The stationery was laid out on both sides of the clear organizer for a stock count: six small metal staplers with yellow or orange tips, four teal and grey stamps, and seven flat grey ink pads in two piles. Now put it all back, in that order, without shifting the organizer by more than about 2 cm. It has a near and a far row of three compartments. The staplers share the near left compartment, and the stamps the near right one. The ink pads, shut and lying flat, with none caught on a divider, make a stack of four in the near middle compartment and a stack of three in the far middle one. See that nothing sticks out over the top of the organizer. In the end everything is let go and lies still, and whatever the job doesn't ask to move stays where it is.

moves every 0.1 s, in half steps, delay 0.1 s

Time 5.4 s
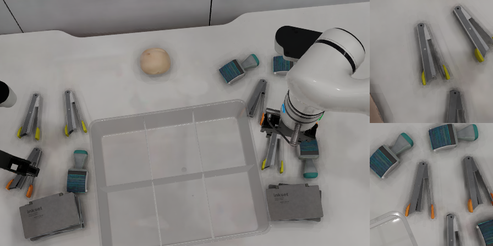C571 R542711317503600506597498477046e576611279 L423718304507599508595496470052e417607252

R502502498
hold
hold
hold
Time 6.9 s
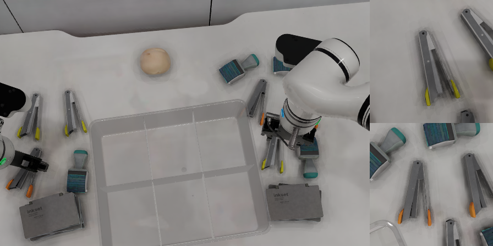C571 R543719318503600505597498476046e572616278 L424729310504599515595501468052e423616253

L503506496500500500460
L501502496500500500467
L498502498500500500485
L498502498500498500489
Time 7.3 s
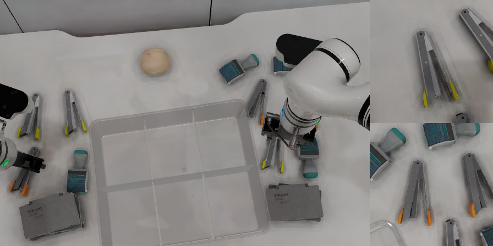C571 R543719318503600505597498475046e572616278 L424730310504599516595501468018e423617253

L498502498500498500489
L498502500500500500489
L492500500
L496468499500500500490
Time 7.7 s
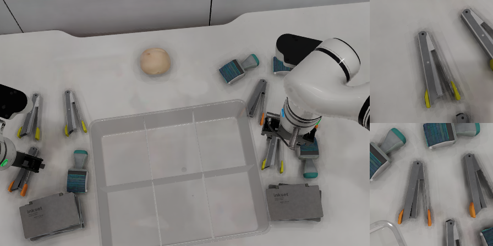C571 R543719318503600505597498475046e572616278 L423730310504599516595502468018e422616253

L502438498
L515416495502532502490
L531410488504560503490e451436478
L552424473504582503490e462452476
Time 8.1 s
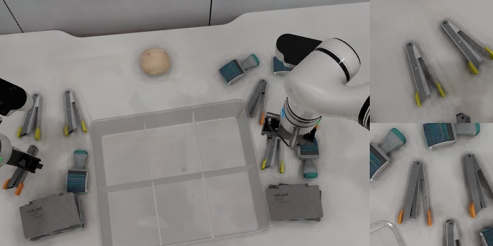C571 R543719318503600505597498475046e572616278 L428718308507599515588501453018e416607252

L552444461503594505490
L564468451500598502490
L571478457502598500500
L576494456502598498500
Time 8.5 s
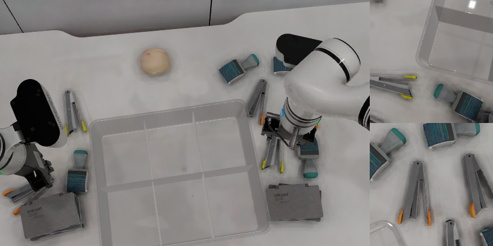C571 R543719318503600505597498475046e572616278 L441708300514599509536504407003e412601249

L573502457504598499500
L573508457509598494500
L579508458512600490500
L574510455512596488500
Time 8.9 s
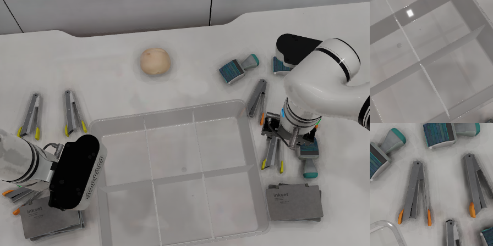C571 R543719318503600505597498475046e572616278 L456709291521598502462510408003e414603250

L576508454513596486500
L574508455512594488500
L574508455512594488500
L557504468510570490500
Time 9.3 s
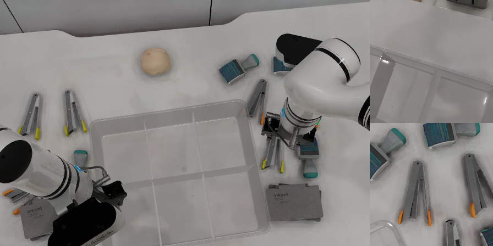C571 R543719318503600505597498475046e572616278 L470710282528596494412523458003e416607251

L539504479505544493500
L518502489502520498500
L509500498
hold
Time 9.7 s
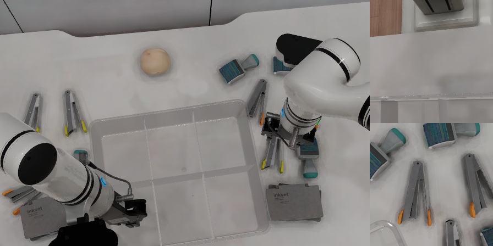C571 R543719318503600505597498475046e572616278 L477711279529595489405527485003e419609253

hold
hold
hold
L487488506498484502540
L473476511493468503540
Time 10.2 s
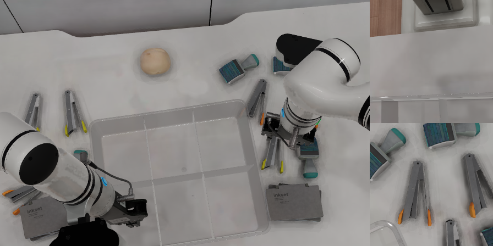C571 R543719318503600506597498475046e572616278 L477711279529595489405527483009e419609253

L449484521488438508535
L432500526484416511516
L426506526486412511506
L427504529486410511500
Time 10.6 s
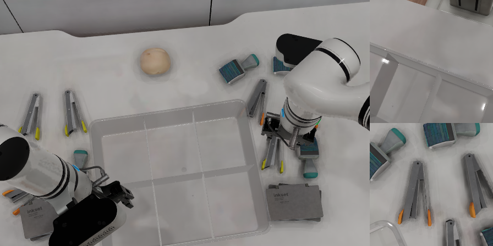C571 R543719318503600506597498475046e572616278 L467709283527596494423518438049e415605251

L429504529484410511500
L429504529484410509500
L432508528486410508500
L430512527486408508500
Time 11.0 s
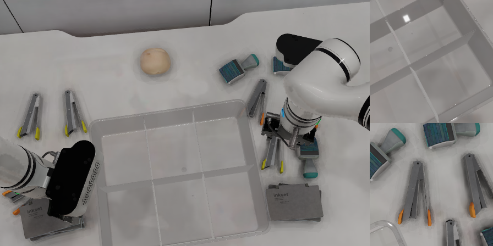C571 R543719318503600506597498475046e572616278 L453710289522598499480504402049e412603249

L432518528487410506500
L434520528489410506500
L436524526491408504500
L436524526493408503500
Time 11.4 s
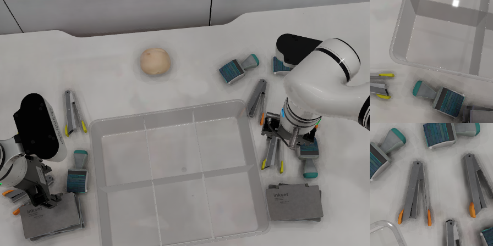C571 R543719318503600506597498475046e572616278 L438713295516599504547496412049e412604249

L436526526493412503500
L438526525491416502500
L458518518494438501500
L473510513498458502500
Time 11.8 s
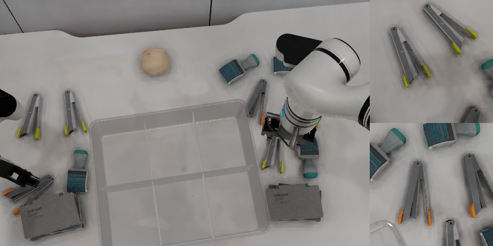C571 R543719318503600506597498475046e572616278 L424718301510599507590494457049e414607250

L489506506498480502500
L497502504
L506500501
hold
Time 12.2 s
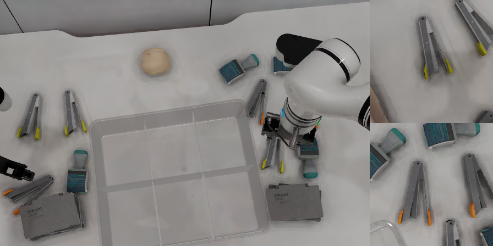C571 R543719318503600506597498475046e572616278 L421719302508599507595495470049e416608251

hold
hold
L509498498500486500460
L517498495498472502460
L524496492497466504463
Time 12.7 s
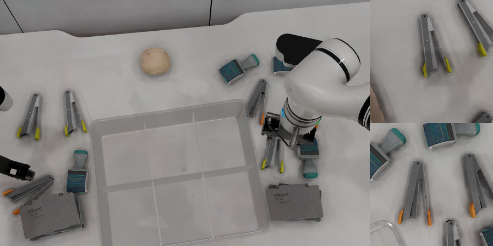C571 R543719318503600506597498475046e572616278 L423719301507600506597494478028e416608251

L532496492497462506482
L536498491495462503500
L536496493497462504500e507500505
L535500488495462503500e506506503
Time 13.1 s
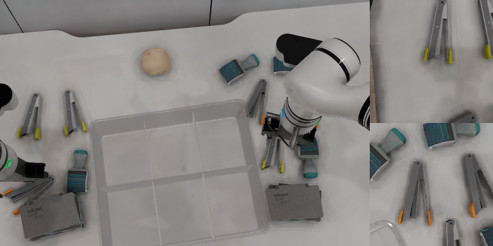C571 R543719318503600506597498475046e572616278 L430719299503600505600496509000e417605253

L532506480494466501500
L519528487496482501500
L511546498
L504554499
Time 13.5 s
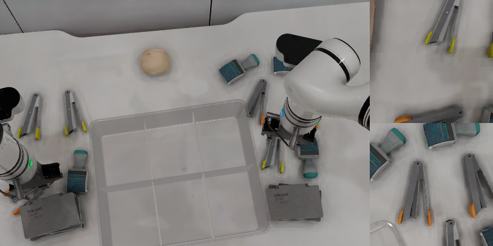C571 R543719318503600506597498475046e572616278 L435722297502600503596498528000e419608254

L505554495e518552493
L505542497e514544490
L502534488
L498520502
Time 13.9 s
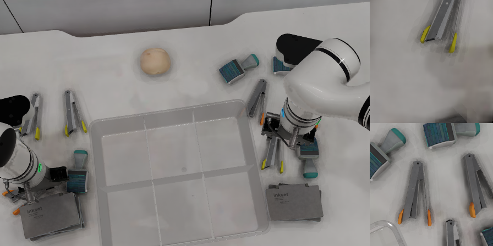C571 R543719318503600506597498475046e572616278 L436730297502600503596498527000e423616254

L493512513500498498500
L489512514
L500500500500500500500
L500500500
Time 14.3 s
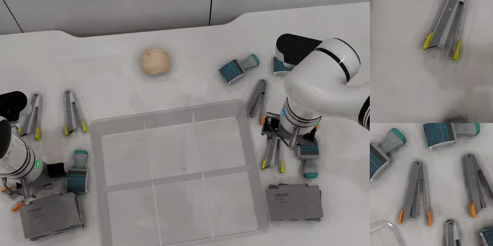C571 R543719318503600506597498475046e572616278 L434730300502600503596497527000e425617254

L505506487
L506504489
Le494500497
L492502500
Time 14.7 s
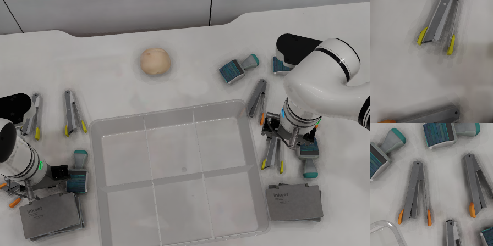C571 R543719318503600506597498475046e572616278 L436731299503600502596497527000e425617254

L494502499
L496502497
hold
hold
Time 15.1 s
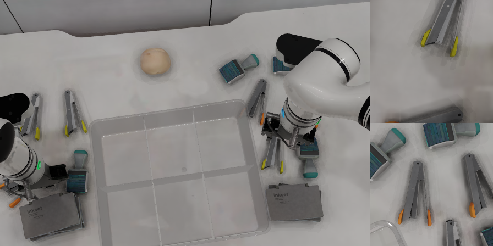C571 R543719318503600506597498475046e572616278 L435731299502600503596497527000e425617254

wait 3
L499504506500500498500
L500508512
L497506516
L498500522
L489496524
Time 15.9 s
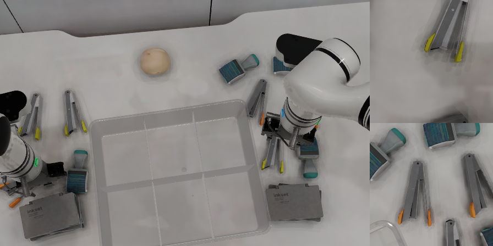C571 R543719318503600506597498475046e572616278 L433732301503600502596497527000e427619255

L484496521
L488472512500502502500
L496450501500504502500
L484446501504528499540
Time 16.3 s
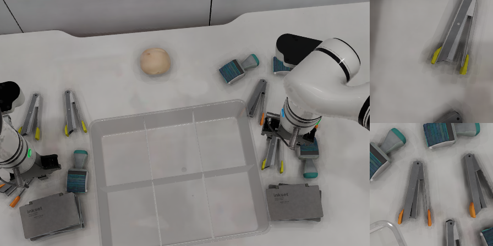C571 R543719318503600506597498475046e572616278 L432729303503600502596497527000e429619256

L466458497506548499540
L463476489504554499539
L467486490504558499520
L468490486502558498507
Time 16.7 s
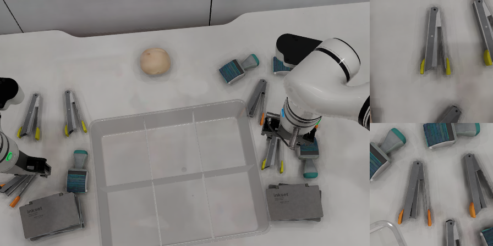C571 R543719318503600506597498475046e572616278 L427722302505600504599496490044e420613253

L470490486502558498500
L472490488504554499500
L474492489502552498500
L480494490502540498500
